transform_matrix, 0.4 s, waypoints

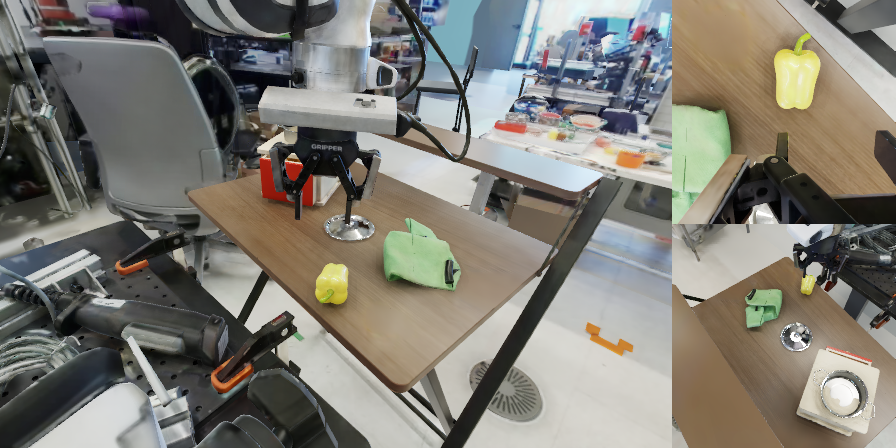R 485 -49 111, -4 -1 -100, -66 75 2, 66. Camera 184 -369 355, 62 60 -51, 72 -70 4
matrix: -0.748 -0.663 -0.039 0.485 -0.663 0.749 -0.013 -0.049 0.038 0.016 -0.999 0.111; gripper: 0.066

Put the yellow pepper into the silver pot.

matrix: -0.831 -0.556 -0.005 0.466 -0.556 0.831 0.000 -0.089 0.004 0.003 -1.000 0.103
